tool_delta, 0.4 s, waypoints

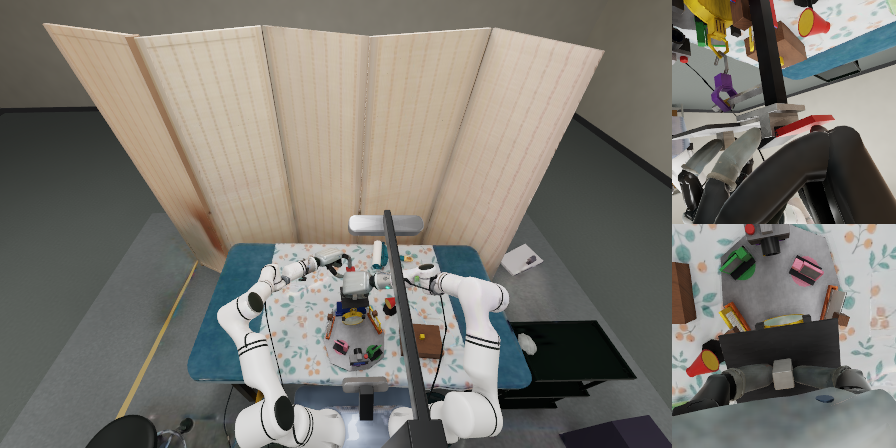R 60 933 523, 0 100 1, -100 0 7, 15, tips 2 97 111, -11 115 141, -15 84 77, -31 79 71, -50 84 67. L 29 927 632, 78 47 -41, 54 -17 82, 40, tips 27 92 125, 49 125 141, 39 79 81, 55 75 68, 71 79 61. Camera 1216, -1 72 70, 100 1 0

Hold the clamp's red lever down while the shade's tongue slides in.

R500501500500501499485t500500500i500500500 L500500500500500500506t500500500i500499500
